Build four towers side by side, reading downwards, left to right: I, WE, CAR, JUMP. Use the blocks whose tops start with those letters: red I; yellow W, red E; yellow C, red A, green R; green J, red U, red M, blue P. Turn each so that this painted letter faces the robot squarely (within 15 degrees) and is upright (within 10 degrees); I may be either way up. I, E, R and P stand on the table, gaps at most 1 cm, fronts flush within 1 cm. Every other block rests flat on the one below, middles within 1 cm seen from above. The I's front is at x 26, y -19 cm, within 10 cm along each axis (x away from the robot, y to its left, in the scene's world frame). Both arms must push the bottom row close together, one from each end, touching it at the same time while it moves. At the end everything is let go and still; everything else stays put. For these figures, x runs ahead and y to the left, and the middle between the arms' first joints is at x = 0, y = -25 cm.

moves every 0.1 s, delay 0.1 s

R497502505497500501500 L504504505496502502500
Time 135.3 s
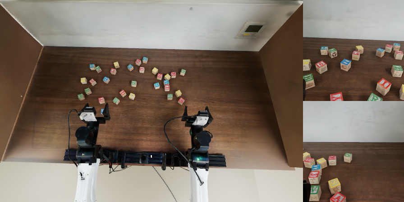C568 R553685316507507599600499493103 L425686321502510599600495499102

R493504510494501501500 L508507511492503504500
R490506517489502502500 L511511515485506507500
R491502521489505503500 L510506515483507510500
R492493526490508503500 L510496516484508512500
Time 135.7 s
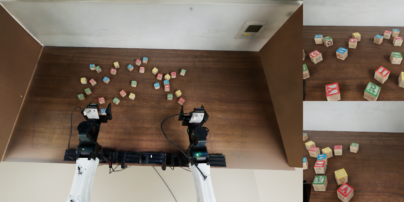C568 R547692320503522597600498497103 L427693325505528596600499496102

R491491530490509504500 L513495517484510512500
R490492534489510504500 L514498517483510512500
R488492536490510505500 L513500518483510512500
R485491538491509505500 L513499518484511512460
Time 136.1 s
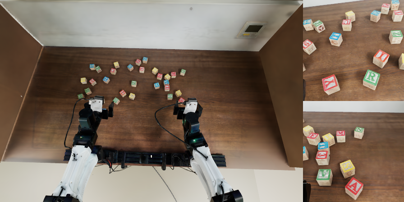C568 R542696329507541591600498494103 L432696329509551586598508485102

R484492539491508506500 L512499519484510512460
R483493539491508506460 L512499519484510512470
R481494540491508506460 L511499519484510512488
R479495540490507506461 L510499520484510512495
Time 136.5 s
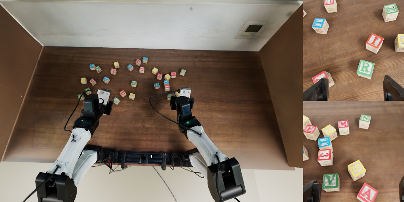C568 R536700340510558581599499489064 L436701333511572568595514471051

R478496541490507506479 L510498521484510512500
R477496542491507506490 L511500521484510512500
R476497542491506506500 L510501521484510512500
R475499541490506506500 L510502521484510512500
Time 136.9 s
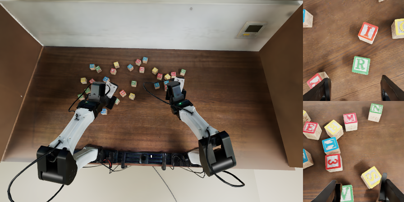C568 R530703352512572569599499484044 L439704338507588548589516457051

R474500541490505507500 L510502522484510511500
R472501542490504508500 L510503522484510511500
R471502542489504508500 L510504521484510511500
R470504542489504508500 L510505521484511511500
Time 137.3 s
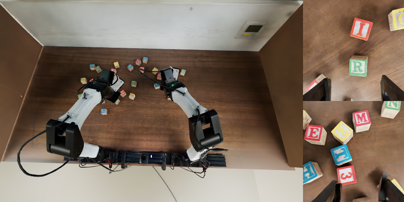C568 R524707363512584554598499480044 L442707342500597525582514445051

R470505542489504507500 L510506521484511511500
R472507539489504507500 L510507521484510511500
R474507535491504507500 L509507520485510510500
R479504528494504506500 L507506516490508508500
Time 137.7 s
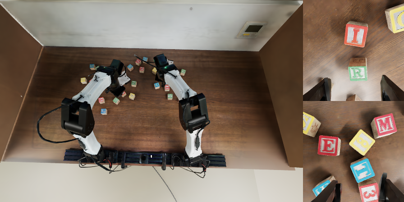C568 R517711373511592538597499476044 L446710347490599503575510434051

R483503524495503506500 L506506514491507507500
R485503521496503505500 L506505512491507507500
R486504520496503505500 L506506513491506506500
R489505516496503504500 L505507510492506505500
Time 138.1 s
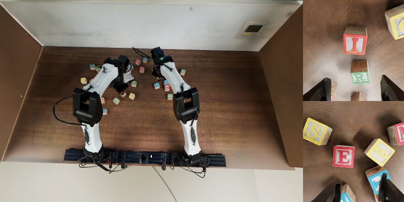C568 R513713379508595530597500475044 L447712350483598492570506429051

R491505514498502503500 L504507509494505504500
R492504513498502503500 L504506508496505504500
R493504511498502503500 L504507507496504504500
R493505512498502503500 L504508506495504504500
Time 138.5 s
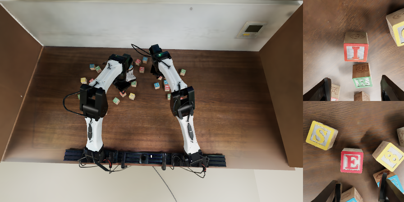C568 R511714381507597525597500474044 L448714352479597486568504426051

R494506510498502503500 L504508505495504504500
R496504509500502502500 L503506504497503503500
R498502507 L502503503499503502500
R499500506 L501501502
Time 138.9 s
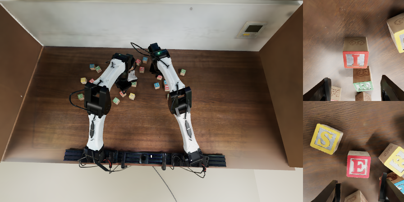C568 R509715382506597522596500474044 L449716353477596483566503425051

R499500505 L501501502
R500502505 L501501502
R500503503 L501501502
R500502502 L501501501
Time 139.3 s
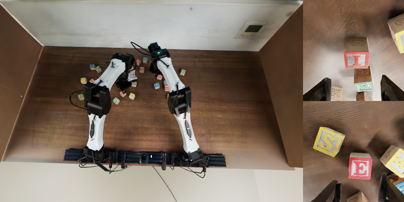C568 R509715383506597523596501473044 L449716353476596484565503424051

hold
R501499502
hold
hold
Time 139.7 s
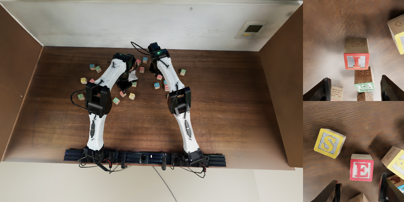C568 R509715384505597524596502472044 L449716353475595483565503424051

hold
hold
hold
hold
hold
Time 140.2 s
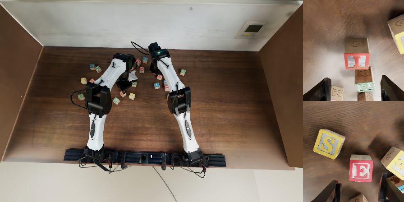C568 R509715384505597524596501472044 L449716353475595483565503424051

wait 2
R503509500499502500500 L500511499498499500500
R505519501497504500500 L499523497496499501500
R505519501497504499500 L499528497495499501500
R503515500497503499500 L499529497495499501500
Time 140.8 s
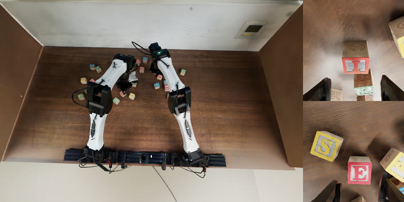C568 R510719384506597521595501470044 L449721353474595480565502424051

R501504499 L499523497496499501500
R499495502 L499520497497499500500
R499494502 L499514498
R499494502 L499511497
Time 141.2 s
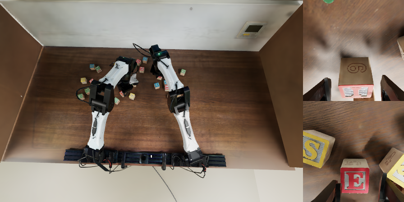C568 R511722384507598519595499469044 L449726353473594478565500424051

R499501502 L499508496
R499505502 L498508495
R500509500499500500500 L498508495
R502510495497500499500 L498508494
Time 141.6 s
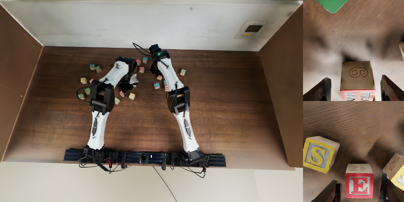C568 R510722385506597522595501468044 L449726354473594478565500424051

R502511496497500499500 L498507494
R501514496497500499500 L498507494
R501517497497500499500 L499504496
R502518497497500499500 L499502498
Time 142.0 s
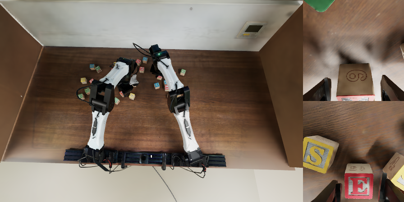C568 R510722385506597521595501468044 L449728352473593477565500424051

R502519496496500498500
R502517495496500498500
R502515495496500498500
R502509497
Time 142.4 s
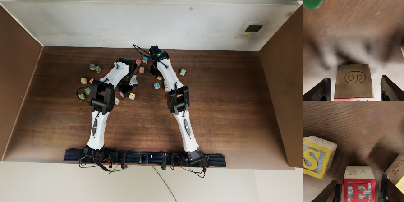C568 R510726385507598519595500468044 L449728352473593476565499424051

R501506498
R501505499
R501505498
R501504498
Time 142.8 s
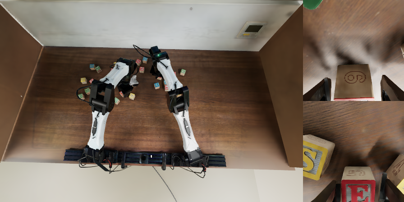C568 R511726385507598519595499468044 L449728352473593476565499424051

R501503499
R501503499
R501502499
hold
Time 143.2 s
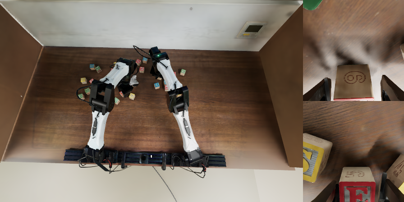C568 R511728384508598517595498468044 L449728352473593476565499424051

R500497501
R500497501
R500497501
R500497501
R500498501
R500498501
R500498500
R500498500
R499498500501500501476 L500500500500500501469
R499498500501500501476 L500500500500500501469
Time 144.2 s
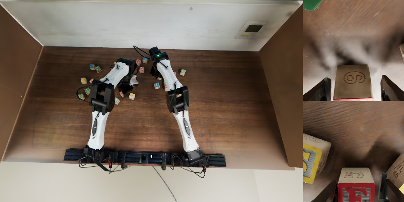C568 R511728385508598518595498468031 L449728352473593476565499424034

R500498498500500500489 L500500501500500500486
R501498497499500500491 L500500502500499500491
R501498497499500500491 L500500501500500500491
R500498498499499500491 L500500502500500500491
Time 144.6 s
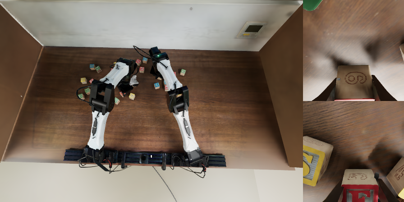C568 R511728385508598519595499468030 L449728352473593476565499424030

R500488498501499501490
R500477500503499502490
R499463501505499502490
R498450504508499503490
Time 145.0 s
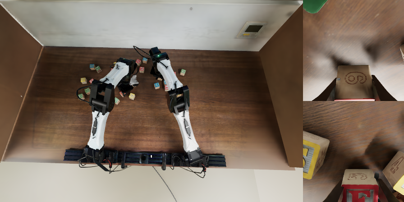C568 R511725383508598518595498468030 L449728352473593477565499424030

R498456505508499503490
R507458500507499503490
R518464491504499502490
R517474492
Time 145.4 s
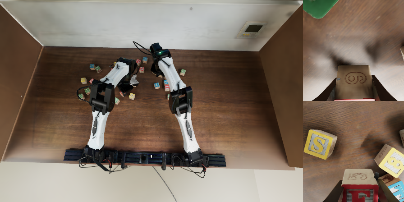C568 R513714381507597522595501468021 L449728353473593477565499424030

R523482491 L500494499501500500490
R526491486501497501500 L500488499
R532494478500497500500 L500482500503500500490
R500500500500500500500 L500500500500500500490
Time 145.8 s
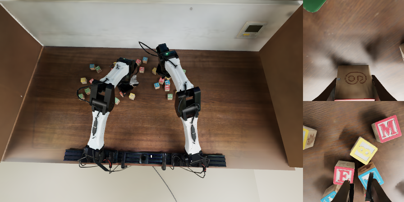C568 R522711375508597522594500466020 L449728352473593475565499424030

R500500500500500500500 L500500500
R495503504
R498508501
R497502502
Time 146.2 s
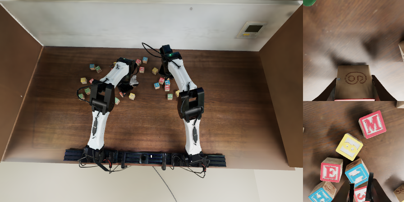C568 R524711374508597521594500466020 L449728352473593475565499424030

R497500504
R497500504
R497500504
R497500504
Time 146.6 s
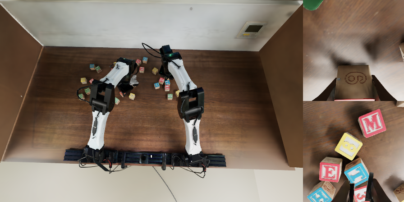C568 R524711374508597521594500466020 L449728352473593476565499424030

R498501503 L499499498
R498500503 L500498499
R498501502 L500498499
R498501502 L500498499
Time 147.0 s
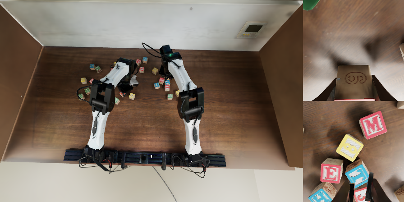C568 R523711375508597522594500466020 L449728352473593475565499424030

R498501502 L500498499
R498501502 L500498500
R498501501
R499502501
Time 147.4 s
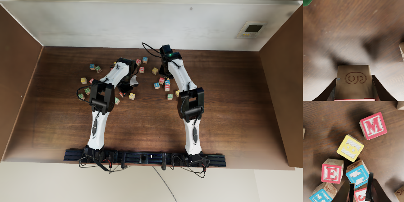C568 R523711375508597522594500466020 L449728352473593475565499424030

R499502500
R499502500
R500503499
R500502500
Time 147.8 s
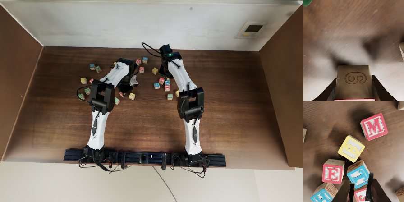C568 R523711375508597522594500466020 L449728352473593475565499424030

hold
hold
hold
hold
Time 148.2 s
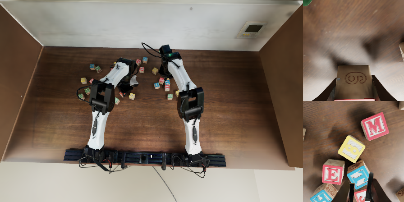C568 R523711375508597522594500466020 L449728352473593475565499424030

hold
R499500500500496500500 L500489502502500500490
R497501499499491499500 L500479504504500500490
R495501499499485499500 L500465504507500499490
R494502499498480499500 L501455506510500498490
R494502499498483499500 L501463506509500498490
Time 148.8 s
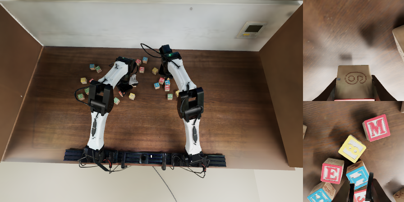C568 R523711375507597522597499476020 L449720351474594479565501424030

R493502499498481499500 L501473498509497497490
R493502499498478499500 L502483490509494497490
R491502499497475500500 L504488480512490495490
R491502498497473500500 L507490477516487493490
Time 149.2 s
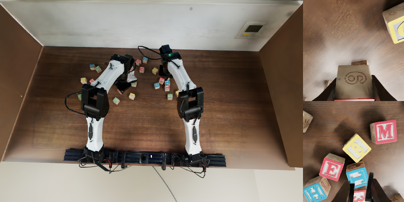C568 R522711376505597522600496495020 L449712350479597490568507427030

R491503498497472499523 L510493473517486491490
R492503497497472499523 L512496472516485491490
R492503497496472499511 L512501471515484491490
R492503497496472499500 L513504471515484491490
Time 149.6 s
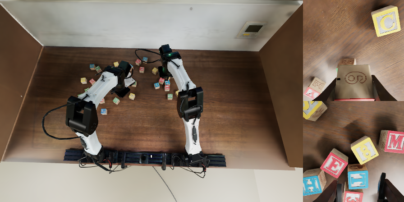C568 R520712376502598520598494520042 L451709342490599510578514440030

R492503498497472500500 L513506472515483491490
R492503497497472500500 L512507473515483491490
R492503497497472500500 L511509474515483491490
R492503497497472500500 L509510474516482491490
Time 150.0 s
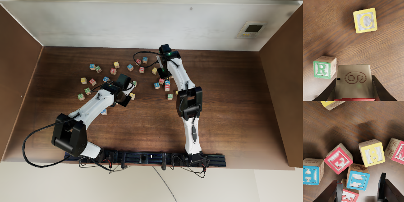C568 R519712376499598518589493545042 L456710333500596529588514454030

R492504497497472500500 L507511475516481492490
R492504497497472500500 L505511476516481493490
R493504497497472500500 L504512479516480494490
R493504497497472500500 L503512480517479494490
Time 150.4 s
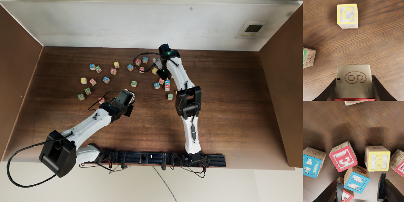C568 R518713376497599515574493567042 L461712324507588547595509469030

R494503498497479500500 L498509488512483497490
R494503498497481501500 L496509491511483497490
R494504498498483501500 L497507494513484497490
R494504497498483501500 L498509491512486497490
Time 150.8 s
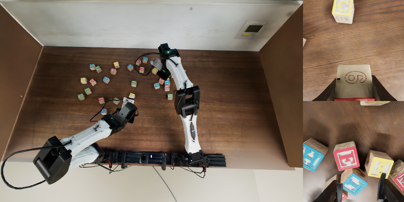C568 R517714376496599512559493580042 L464715319508580559598504481030

R495503496498487502500 L494506495509488499490
R495503496498490502500 L495505499508489500490
R495502496497492502500 L497504500507491501490
R496503496497493502500 L498507498506492501490
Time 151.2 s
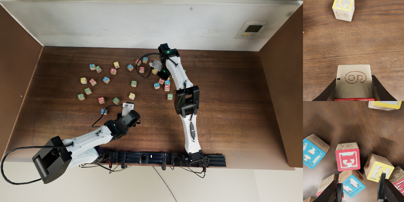C568 R517714376496599511550493586042 L466716317507575565599501489030

R496504497498493502500 L497510497505493502490
R496504496498494502500 L496512497505493503490
R496503496498494502500 L496511497505493503490
R496503496498495502500 L495509499504494503490
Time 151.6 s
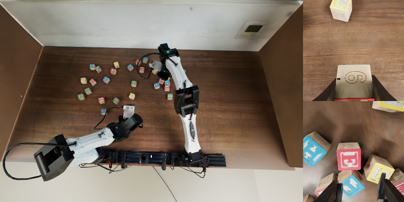C568 R517715376496599510546493589042 L467717315506572569600499493030

R496503496497497502500 L493507500503495504490
R496503496497498502500 L493506501502496504490
R496503497498498503500 L493506501501497504490
R497502497498499502500 L494506500501498504490
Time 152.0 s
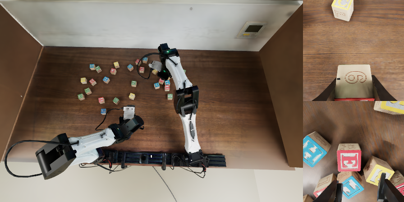C568 R516715376495599509544494590042 L467717315504571570600498496030

R498501496 L494506500501498505490
R499501498 L495505500501499504490
L496503501
L498501501
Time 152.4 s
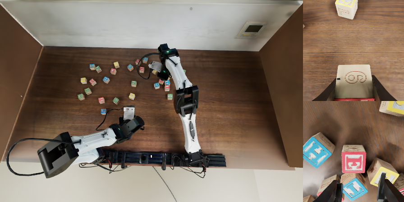C568 R515716375493599508543496590042 L466719315501571570600501497030

hold
hold
hold
hold
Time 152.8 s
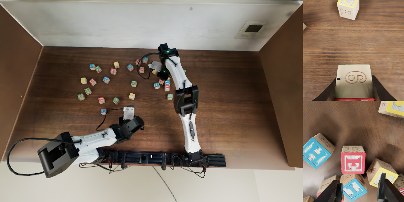C568 R515715376493599508544496590042 L466719315501571571600502497030

hold
R499508499 L500501508506500500490
R498515499498501500500 L500503515512500501490
R499523497496501499500 L496505518515500504490
R499529495494501498500 L492507519515500507490
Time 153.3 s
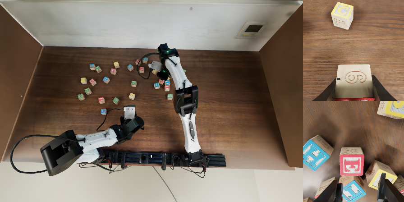C568 R515718376493599507543496590042 L468719320505561579600496497030

R499527496495501499500 L490506520516500508490
R499520498497501499500 L488506521515500509490
R500511500 L488508519514500511490
R500508500 L489509518513500511490
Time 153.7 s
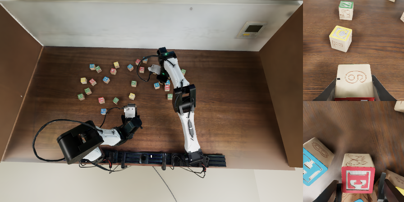C568 R515724375494600503543500590042 L468719328505542590600493497030

R500507499 L491509510507500512490
R500507497 L491509503501500511490
R501507497 L495502501500500507490
R501507496 L497499502500500503490
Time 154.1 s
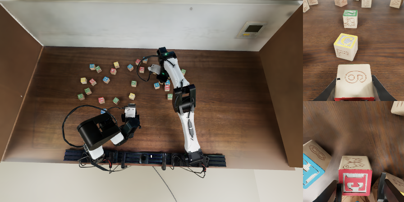C568 R515724376494600504543499590042 L467721330502537593600502497030

R501507496 L498500502
R501507496 L498500502
R501505496
R500503498 L500505501
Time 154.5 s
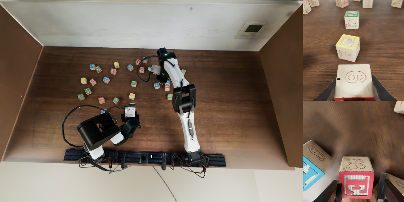C568 R515726375494600503544500590042 L466721330501537593600504497030

L501510500
L501512500
L500511500
L501509500
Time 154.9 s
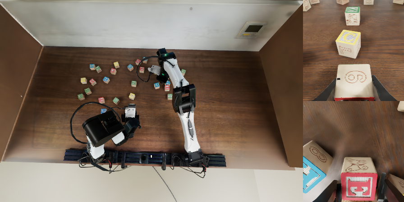C568 R515726375495600503544500590042 L466724330501537593600504497030

L501510500
L501509500
L502507500500501499490
L503506501501501498490
